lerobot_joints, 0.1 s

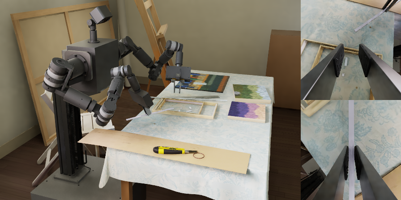R joints 151 -104 16 95 44 -96 -139, 319 20 85, 25 35 -90, 81 -59 0, 9. L joints -125 -63 113 -113 -69 98 25, 421 272 149, 12 -59 -79, -97 -25 4, 26. Camera 951 -1677 823, -32 88 -34, 94 34 0
{"right_j1.pos": 150.9, "right_j2.pos": -104.5, "right_j3.pos": 16.5, "right_j4.pos": 95.5, "right_j5.pos": 43.8, "right_j6.pos": -95.5, "right_j7.pos": -139.1, "right_grip.pos": 11, "left_j1.pos": -124.6, "left_j2.pos": -62.6, "left_j3.pos": 113.2, "left_j4.pos": -113.4, "left_j5.pos": -69.4, "left_j6.pos": 97.5, "left_j7.pos": 25.0, "left_grip.pos": 30}

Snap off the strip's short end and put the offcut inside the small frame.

{"right_j1.pos": 150.9, "right_j2.pos": -104.5, "right_j3.pos": 16.5, "right_j4.pos": 95.5, "right_j5.pos": 43.8, "right_j6.pos": -95.5, "right_j7.pos": -139.1, "right_grip.pos": 0, "left_j1.pos": -125.1, "left_j2.pos": -64.1, "left_j3.pos": 114.6, "left_j4.pos": -112.6, "left_j5.pos": -67.9, "left_j6.pos": 98.2, "left_j7.pos": 19.8, "left_grip.pos": 29}
